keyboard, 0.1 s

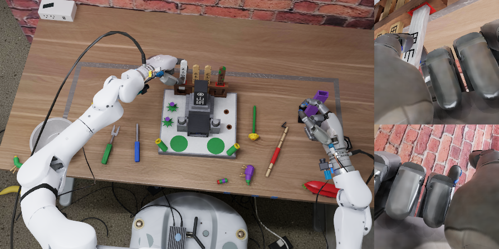R 334 1036 482, -86 -24 45, -37 -34 -87, 19, tips -22 -149 237, -19 -173 237, -2 -142 143, 18 -144 136, 36 -150 126. L -9 1195 680, 50 87 -4, 5 2 100, 4, tips -39 156 225, -40 167 226, -14 143 136, 7 145 130, 26 152 122. Camera 1352, 0 92 38, 100 0 0

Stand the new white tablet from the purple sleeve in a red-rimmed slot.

R> z2 L> f3 x4
